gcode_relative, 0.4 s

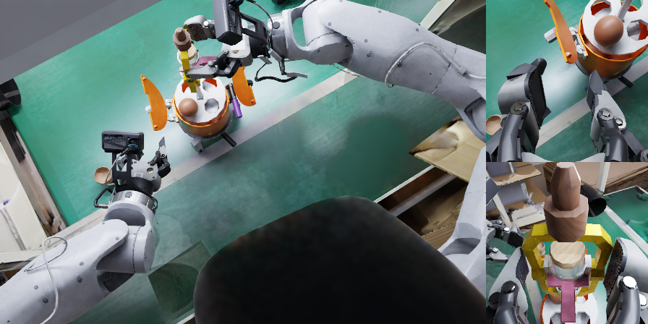R 526 -10 420, 27 95 -15, 96 -28 0, 78. L 443 125 272, 79 -36 -49, -41 -91 1, 37. Camera 192 19 1037, 18 -7 -98, -37 -93 0

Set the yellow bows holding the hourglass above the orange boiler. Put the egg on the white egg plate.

T1 G91 G1 X0.2 Y0.1 Z-10.0 A0.0 B0.0 C0.0 S60.3
T2 G91 G1 X0.0 Y0.0 Z0.0 A0.0 B0.0 C0.0 S36.5
